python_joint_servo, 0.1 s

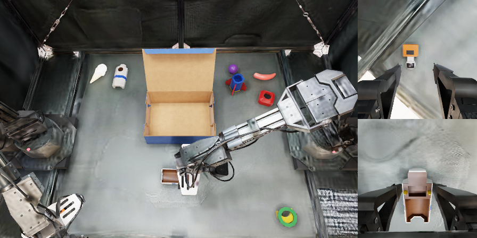R joints 15 29 1 -1 58 -164, -118 -19 25, 0 1 -100, -100 2 0, 48. L joints -58 6 33 -7 64 -7, -238 348 62, 13 21 -97, 68 -73 -7, 46. Camera -295 -15 828, 43 2 -90, 1 -100 -2
right.servo_j([0.261, 0.506, 0.014, -0.016, 1.015, -2.854])
right.gripper.move(0.048)
left.servo_j([-1.005, 0.102, 0.575, -0.119, 1.116, -0.131])
left.gripper.move(0.046)

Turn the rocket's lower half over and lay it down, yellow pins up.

right.servo_j([0.266, 0.509, 0.015, -0.012, 1.028, -2.870])
right.gripper.move(0.034)
left.servo_j([-1.048, 0.179, 0.508, -0.108, 1.193, -0.164])
left.gripper.move(0.045)
